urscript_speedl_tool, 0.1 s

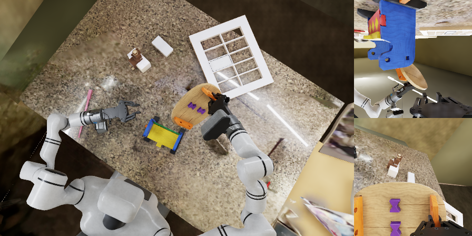R 135 876 178, -25 65 72, 61 -47 64, 10. L -153 959 143, 98 -16 14, -14 3 99, 25. Camera 1163, 1 99 11, 100 -1 0

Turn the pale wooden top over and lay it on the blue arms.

speedl(in_tool([0.041, -0.034, 0.027, -0.01, 0.13, -0.07]), a=5) # right
rq_move(255) # right
speedl(in_tool([0.006, 0.014, -0.009, -0.08, 0.02, -0.03]), a=5) # left
rq_move(155) # left
